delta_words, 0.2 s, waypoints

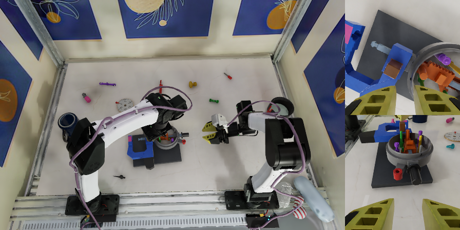R 122 876 426, -95 32 -2, -2 1 100, 26. L -84 850 411, -21 97 13, 83 10 55, 16. Camera 977, -1 86 51, 100 1 0

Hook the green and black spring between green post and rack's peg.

R right 0 tipaway 0 open 1 L right 18 up 9 away 8 tipaway 3 tipright 4 open 1
